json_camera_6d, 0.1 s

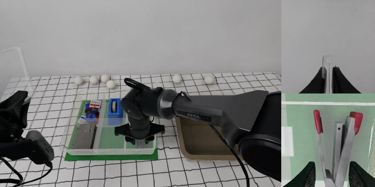R -1 150 570, 2 61 79, 100 -4 0, 33. L -257 11 381, 6 -73 69, 3 69 73, 6. Camera 546, -3 -69 -73
{"right": {"position": [-0.001, 0.150, 0.570], "rotation": [-0.031, -0.791, 0.610, 0.999, -0.038, 0.001], "gripper": 0.033}, "left": {"position": [-0.257, 0.011, 0.381], "rotation": [0.998, 0.027, -0.061, 0.025, 0.688, 0.726], "gripper": 0.006}}

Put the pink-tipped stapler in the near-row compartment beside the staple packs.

{"right": {"position": [0.001, 0.141, 0.563], "rotation": [-0.026, -0.793, 0.609, 0.999, -0.038, -0.007], "gripper": 0.035}, "left": {"position": [-0.256, 0.010, 0.380], "rotation": [0.998, 0.028, -0.061, 0.025, 0.687, 0.726], "gripper": 0.000}}
